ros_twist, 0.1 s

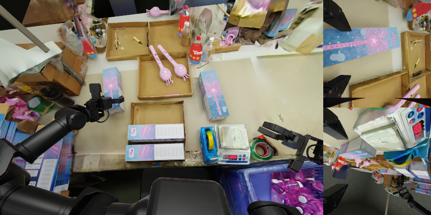R 361 -393 174, 54 81 -25, -3 31 95, 107. L 537 397 115, 62 3 -79, 1 -100 -2, 108. Camera 162 18 909, 36 9 -93, 4 -100 -8

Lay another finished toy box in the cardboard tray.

right_twist: {linear: {x: 0.000, y: 0.000, z: 0.000}, angular: {x: 0.00, y: 0.00, z: 0.00}}
right_gripper: {position: 0.108}
left_twist: {linear: {x: 0.038, y: 0.051, z: -0.009}, angular: {x: -0.02, y: -0.13, z: 0.25}}
left_gripper: {position: 0.108}
